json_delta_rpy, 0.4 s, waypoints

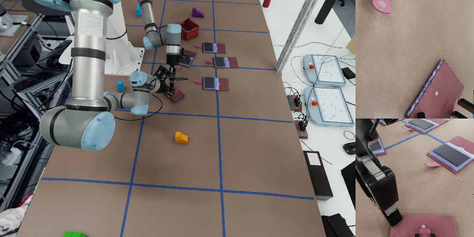R 338 -276 46, 46 49 -74, 73 -68 0, 17. L 332 -211 26, -1 -61 -79, -2 -79 61, 0. Camera 407 -1153 1001, -2 59 -81, 100 6 1

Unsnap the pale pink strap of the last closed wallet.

{"right": {"position": {"x": 0.3, "y": 0.1, "z": -0.4}, "rotation": {"roll": 0.4, "pitch": -0.2, "yaw": 0.2}, "grip": 0.36}, "left": {"position": {"x": -0.3, "y": 5.0, "z": 20.0}, "rotation": {"roll": 0.3, "pitch": 0.2, "yaw": -0.1}}}
